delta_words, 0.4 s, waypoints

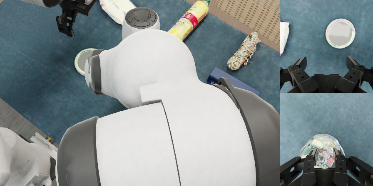R 4 844 410, 0 100 0, 15 0 -99, 33. L -192 770 588, 0 100 0, -43 0 -90, 85. Camera 902, 0 91 41, 100 0 0

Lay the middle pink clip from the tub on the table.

R left 2 down 5 away 2 tipaway 0 open 1 L right 0 tipaway 0 close 1
